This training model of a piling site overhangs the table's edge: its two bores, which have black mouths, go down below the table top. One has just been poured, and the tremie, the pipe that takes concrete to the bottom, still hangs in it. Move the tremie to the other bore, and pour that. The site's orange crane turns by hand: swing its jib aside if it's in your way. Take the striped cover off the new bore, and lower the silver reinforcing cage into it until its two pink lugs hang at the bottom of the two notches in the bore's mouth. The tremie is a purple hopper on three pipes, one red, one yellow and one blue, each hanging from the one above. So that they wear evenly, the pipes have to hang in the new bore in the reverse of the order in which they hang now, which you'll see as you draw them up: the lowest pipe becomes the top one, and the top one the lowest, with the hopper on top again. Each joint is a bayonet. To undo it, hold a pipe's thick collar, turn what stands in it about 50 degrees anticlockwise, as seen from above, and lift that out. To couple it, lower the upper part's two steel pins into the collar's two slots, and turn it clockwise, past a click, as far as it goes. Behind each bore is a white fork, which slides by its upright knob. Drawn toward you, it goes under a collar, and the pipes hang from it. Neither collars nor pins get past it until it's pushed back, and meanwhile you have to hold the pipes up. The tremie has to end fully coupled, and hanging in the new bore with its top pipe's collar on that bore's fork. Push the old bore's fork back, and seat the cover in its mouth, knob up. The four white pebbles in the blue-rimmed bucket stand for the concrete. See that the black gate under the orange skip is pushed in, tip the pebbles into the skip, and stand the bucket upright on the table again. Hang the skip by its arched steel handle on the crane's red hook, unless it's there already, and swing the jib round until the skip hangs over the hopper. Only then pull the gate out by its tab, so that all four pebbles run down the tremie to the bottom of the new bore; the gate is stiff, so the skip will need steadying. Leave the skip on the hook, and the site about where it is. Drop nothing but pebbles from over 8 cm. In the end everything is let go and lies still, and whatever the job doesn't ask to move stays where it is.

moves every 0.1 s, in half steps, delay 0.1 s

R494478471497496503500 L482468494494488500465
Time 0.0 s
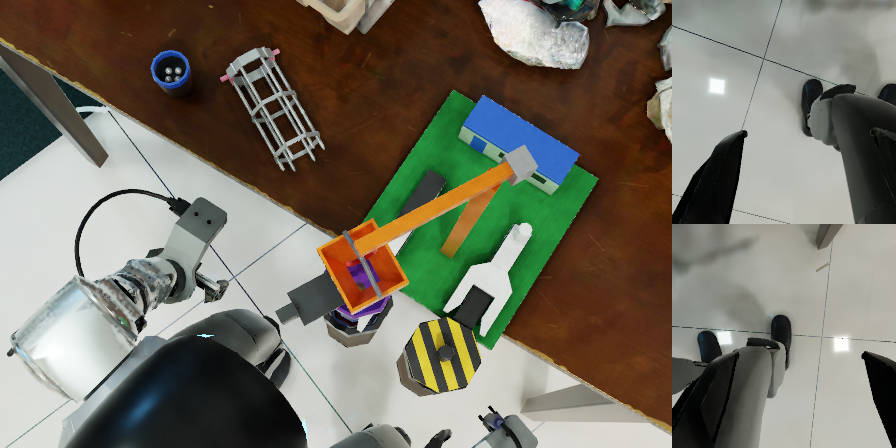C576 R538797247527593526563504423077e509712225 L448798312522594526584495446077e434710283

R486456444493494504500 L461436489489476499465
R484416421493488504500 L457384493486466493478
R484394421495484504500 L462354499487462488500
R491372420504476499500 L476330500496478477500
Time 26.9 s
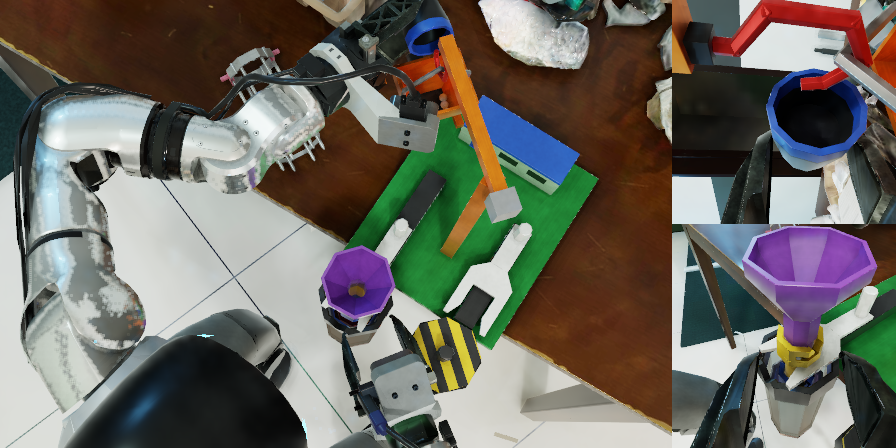C576 R503724283468528591594501533048e504703198 L516685353575511566505598479040e438678319

L496508520418502473490
L497508518415502473490
L496506517415502473490
L482514519424496471490
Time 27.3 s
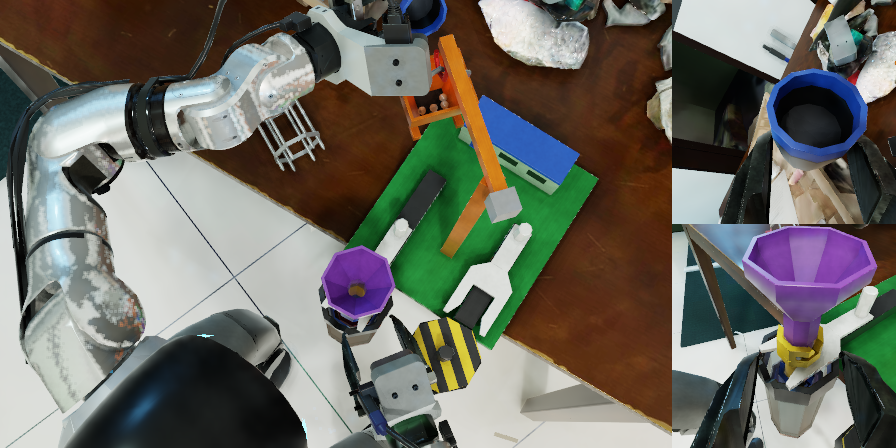C576 R503724283468528591594501533048e504703198 L515687357577530557518575436040e437680318

L467520523433490471490
L432540522452476473490
L402554521468466475490
L385556520481460475490
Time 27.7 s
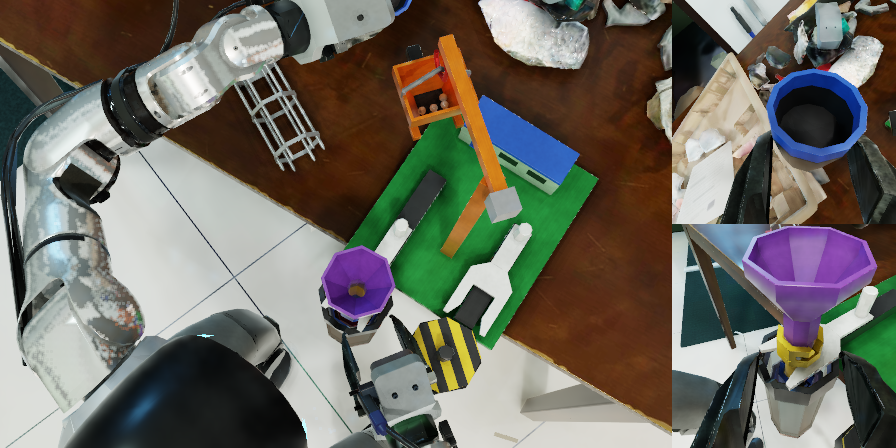C576 R503724283468528591594501533048e504703198 L505695362575540554536544418040e433684315

L389542519486460472490
L388538523489458472490
L386544525489458475490
L385548526489458475490
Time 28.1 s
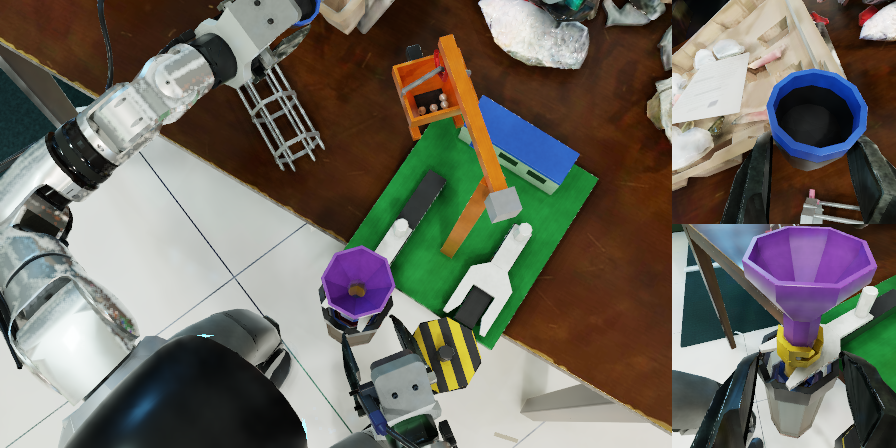C576 R503724283468528591594501533048e504703198 L483708366562539568562530427040e421692304

L382552529487458476490
L376560528486456478490
L376562528486456478490
L378566524484458479490
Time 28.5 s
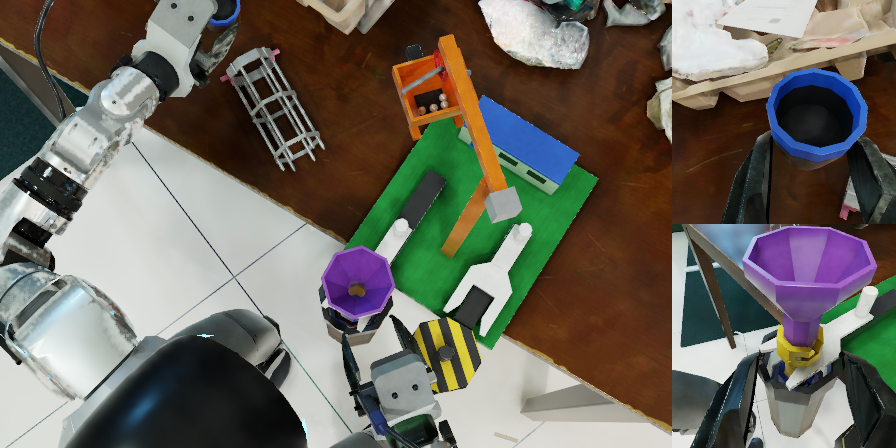C576 R503724283468528591594501533048e504703198 L461719371546539580582516446040e416697295

L378566524484458479490
L388564521486462481490
L395562517487464482490
L430554511491476487490
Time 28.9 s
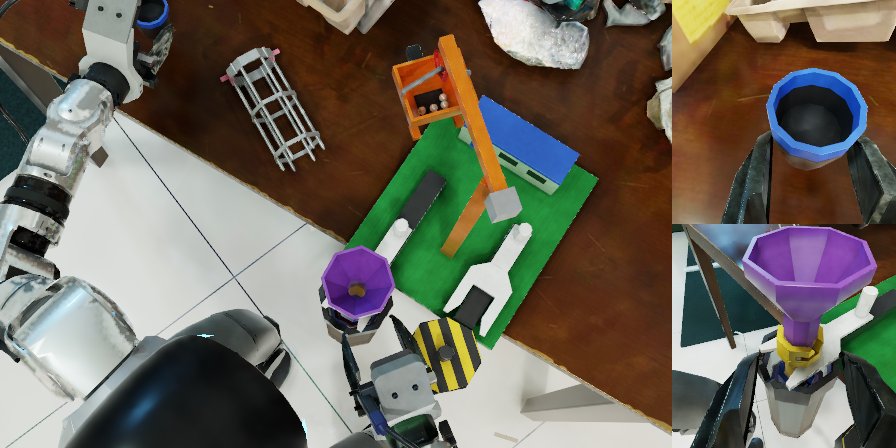C576 R503724283468528591594501533048e504703198 L440731375528543586595503468040e417700292

L457552505495486491490
L483550499498496494490
L495548497
L500530494
